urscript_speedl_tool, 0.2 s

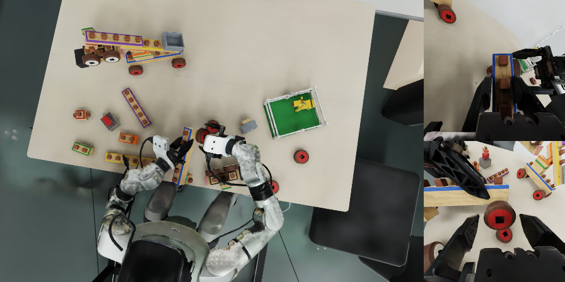R -21 820 73, -75 57 34, 26 -22 94, 71. L -77 814 63, 60 38 70, 75 -57 -34, 31. Camera 935, 0 100 7, 100 0 0

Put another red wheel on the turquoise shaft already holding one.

speedl(in_tool([-0.011, -0.006, -0.143, -0.01, 0.06, 0.05]), a=5) # right
rq_move(31) # right
speedl(in_tool([0.000, 0.001, 0.000, 0.00, 0.00, 0.00]), a=5) # left
rq_move(255) # left
